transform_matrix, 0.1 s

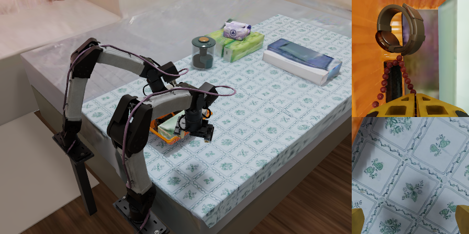R 300 -179 138, 23 16 -96, 54 -84 -1, 79. L 396 70 69, 31 -14 -94, 3 -99 15, 1. Camera -325 -769 943, 52 57 -64, 74 -67 0
right matrix: 0.813 0.537 0.226 0.300 0.514 -0.843 0.157 -0.179 0.275 -0.011 -0.961 0.138; gripper: 0.079
left matrix: 0.951 0.026 0.308 0.396 0.072 -0.988 -0.138 0.070 0.301 0.153 -0.941 0.069; gripper: 0.001

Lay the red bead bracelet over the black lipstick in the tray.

right matrix: 0.813 0.537 0.226 0.299 0.514 -0.843 0.157 -0.179 0.275 -0.012 -0.962 0.138; gripper: 0.080
left matrix: 0.960 0.031 0.277 0.391 0.066 -0.990 -0.121 0.074 0.271 0.135 -0.953 0.045; gripper: 0.000
